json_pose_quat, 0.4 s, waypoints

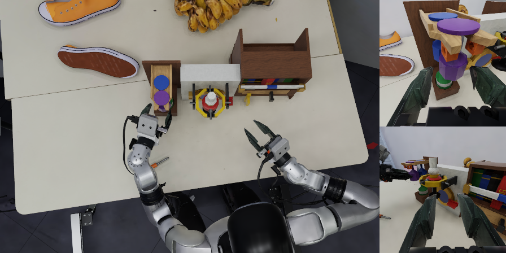R 280 -93 192, 87 50 1, 49 -87 1, 32. L 396 152 160, 83 -49 -26, -51 -86 1, 57. Camera 140 118 1106, 19 -4 -98, -21 -98 0
{"right": {"position": [0.280, -0.093, 0.192], "rotation": [0.178, -0.679, -0.184, -0.688], "gripper": 0.032}, "left": {"position": [0.396, 0.152, 0.160], "rotation": [0.163, 0.766, -0.207, 0.587], "gripper": 0.057}}

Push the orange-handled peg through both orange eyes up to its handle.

{"right": {"position": [0.296, 0.010, 0.066], "rotation": [0.207, -0.649, -0.174, -0.711], "gripper": 0.031}, "left": {"position": [0.320, 0.180, 0.121], "rotation": [0.137, 0.817, -0.366, 0.424], "gripper": 0.025}}
